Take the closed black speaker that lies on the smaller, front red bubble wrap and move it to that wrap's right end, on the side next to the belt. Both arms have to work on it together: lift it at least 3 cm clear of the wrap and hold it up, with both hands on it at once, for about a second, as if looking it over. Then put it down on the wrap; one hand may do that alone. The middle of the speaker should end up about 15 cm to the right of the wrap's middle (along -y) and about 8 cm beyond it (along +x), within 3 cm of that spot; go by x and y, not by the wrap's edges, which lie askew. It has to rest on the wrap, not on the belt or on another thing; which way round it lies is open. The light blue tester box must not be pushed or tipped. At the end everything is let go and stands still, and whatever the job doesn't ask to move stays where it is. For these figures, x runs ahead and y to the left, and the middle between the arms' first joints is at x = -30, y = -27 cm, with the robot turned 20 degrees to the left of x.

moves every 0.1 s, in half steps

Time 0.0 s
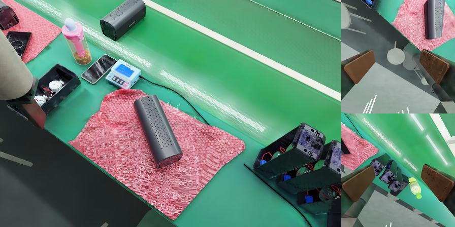C561 R627575316500600499599500517084 L446577284500600499599501511084

L503502507
R504500499 L509506524499498496500
R506500499 L521512548497496491500
L532520570498496488500
L544532587498494486500
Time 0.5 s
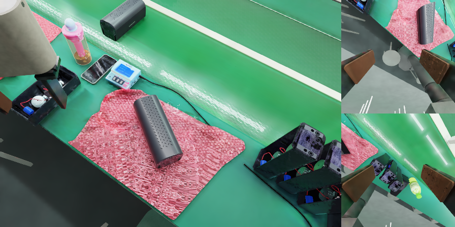C561 R627575316500600499599500517084 L452580297508600498599492514084

L552544601496492483500
L558558612497492481500
L561572616496490483500
L564586615496490483500
L566598611498488484500
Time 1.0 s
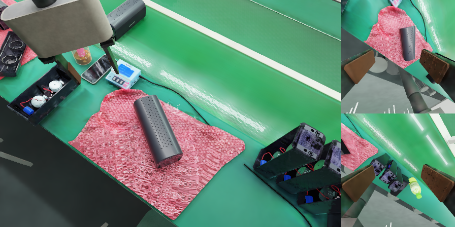C561 R627575316500600499599500516084 L470599329526597498594475523084

L564606601498488488500
L560610588498488490500
L556610575498488490500
L548606558499490494500
L540596544499490496500
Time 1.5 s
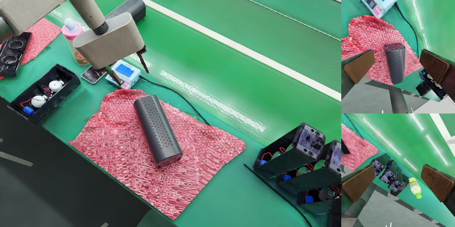C561 R627575316500600499599500516084 L485628351535594501588466533084

L532580531499492496500
L519560519500494498500
L509534507
L500512502
L496500499
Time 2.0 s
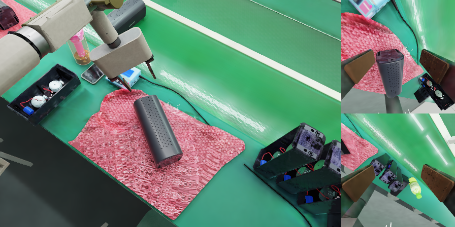C561 R627575316500600499599500516084 L490639355537593502587465536084

L494498499
L494498499
L494498499
L494498501
L496500499
hold
R493504503
R478516513501500496500
R458532524503500492500
R433550530503498490500
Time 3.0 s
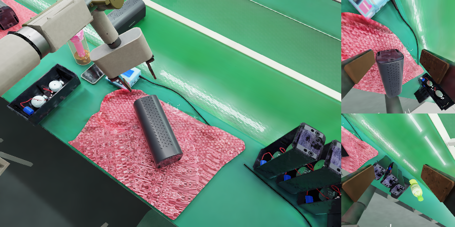C561 R621580320504600501599496516084 L490639355537593502587465536084

R412568531504496488500
R389584526506494487500
R368598517506492489500
R348608502505488493500
R333616479507486495500
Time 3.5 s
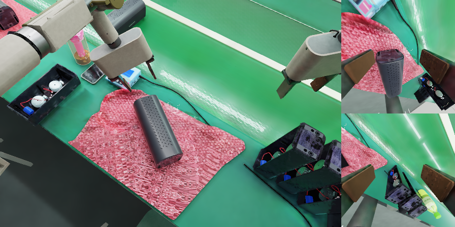C561 R587604325512599509597486521084 L490639355537593502587465536084

R323618455506486499500
R316614432503484505500
R317604412503484509500
R327590397502486510500
R341574387500486512500
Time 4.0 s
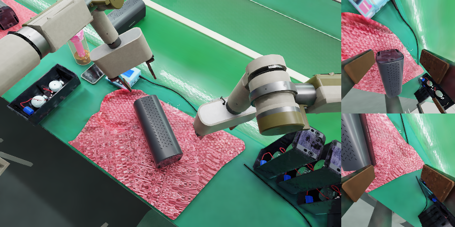C561 R539631305504599514594491532084 L490639355537593502587465536084

R361558388498488514500
R388540400498490512500
R420524423499492510500
R453512452499496506500
R483506481
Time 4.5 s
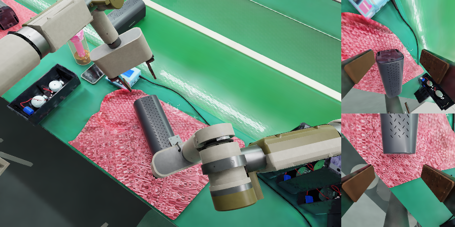C561 R517639286494599514592500539084 L490639355537593502587465536084

R498502498
hold
hold
hold
R504504503500498500460 L500504502500496500460
R507510507500496500460 L499508506500496500460
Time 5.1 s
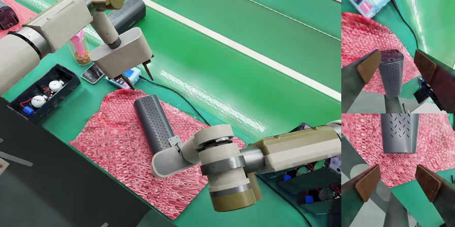C561 R517639286494599514592500539056 L490639355536593503586465537055

R503520507500498500479 L500516502500498500480
R499526504500500500493 L502524498500500500493
R500528500 L501528496
R500526500 L503526496
R500528502 L503526496
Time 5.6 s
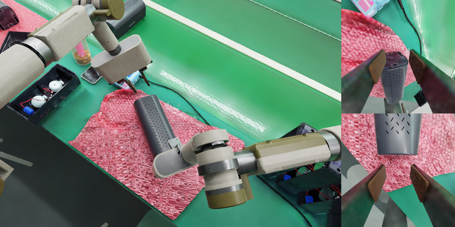C561 R517646287494599514592500540043 L489646355536593503586465538043

R498528502 L501528496
R498528502 L501528496
R500526502 L503526496
R497526504 L505524493
R495526507 L505524491
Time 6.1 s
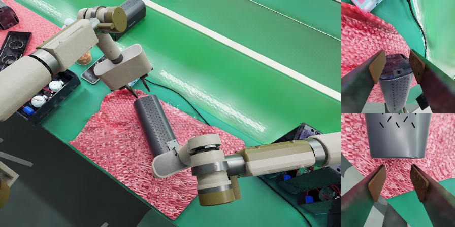C561 R517653289494599514592500540043 L490653353536593503586465537042

R497522510 L504522488
R497518510 L504520488
R495512509 L504514488
R495508509 L504508488
R497506508 L501504490
